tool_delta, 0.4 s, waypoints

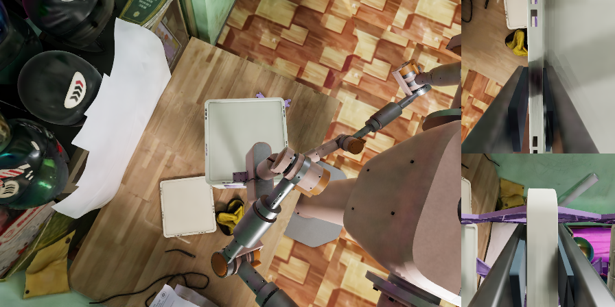R 156 1012 68, -89 0 -45, 0 -100 0, 15. L 45 798 36, -18 98 -10, -3 9 100, 9. Camera 1360, -1 99 15, 100 1 0

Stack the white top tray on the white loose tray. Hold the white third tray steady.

R500500500500499500485 L503499486499500500491
